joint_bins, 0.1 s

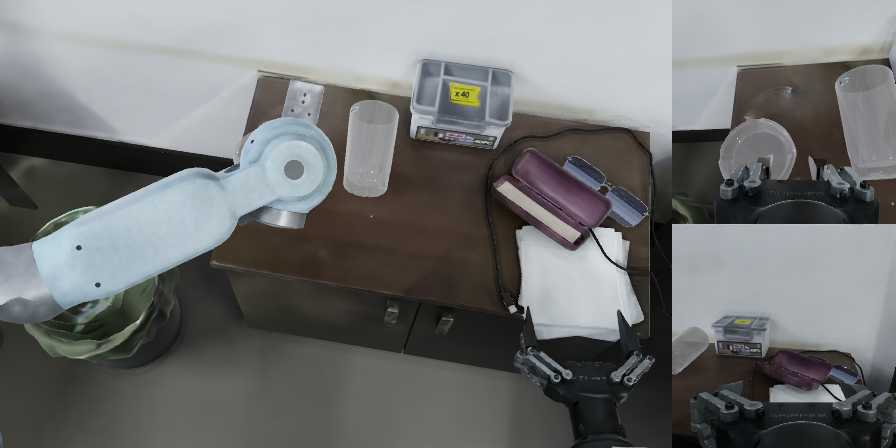R joints -98 78 33 127 9 -14 -3, 413 -216 556, 95 13 -29, 15 -99 2, 104. L joints 7 -56 35 -95 -114 37 -80, 577 156 493, 48 12 -87, 0 -99 -13, 41. Camera 114 11 1384, 39 7 -92, 19 -98 0

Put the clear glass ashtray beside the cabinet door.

128 128 128 128 128 128 128 255 122 129 137 131 127 124 133 99
